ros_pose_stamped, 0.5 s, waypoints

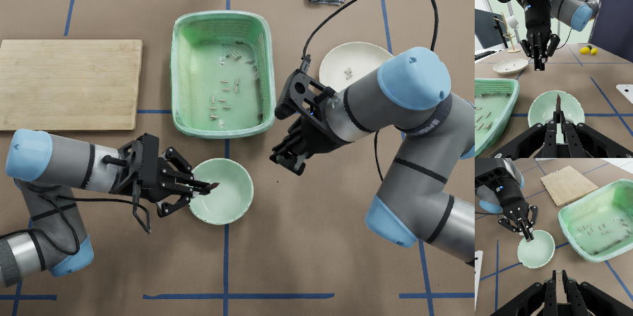R 448 -105 119, 1 47 -89, 92 -35 -17, 16. L 393 39 79, -2 -82 -58, -100 2 0, 11. Camera 189 -18 796, 35 -1 -94, -1 -100 1
right_pose: {position: {x: 0.4478, y: -0.1048, z: 0.1190}, orientation: {x: -0.810, y: -0.535, z: -0.136, w: 0.197}}
right_gripper: {position: 0.0162}
left_pose: {position: {x: 0.3934, y: 0.0385, z: 0.0787}, orientation: {x: 0.623, y: -0.632, z: 0.322, w: 0.330}}
left_gripper: {position: 0.0106}

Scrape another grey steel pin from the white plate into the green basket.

right_pose: {position: {x: 0.3927, y: -0.0091, z: 0.1085}, orientation: {x: -0.677, y: -0.671, z: -0.216, w: 0.211}}
right_gripper: {position: 0.0003}
left_pose: {position: {x: 0.3933, y: 0.0385, z: 0.0788}, orientation: {x: 0.623, y: -0.632, z: 0.322, w: 0.330}}
left_gripper: {position: 0.0002}
